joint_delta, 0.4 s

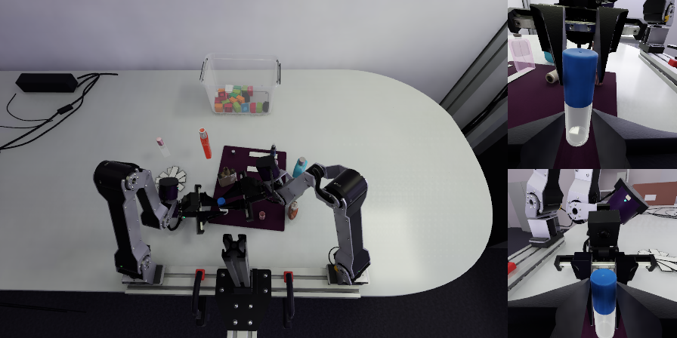R joints 40 114 41 39 -54 -29, 210 72 87, -15 93 -33, 99 16 0, 26. L joints -14 118 14 62 59 38, 211 78 34, 15 -93 -34, -99 -16 -1, 27. Camera -135 -35 884, 50 1 -86, 0 -100 -1

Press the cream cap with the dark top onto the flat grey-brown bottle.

R500496505492500494515 L500503500503500500517
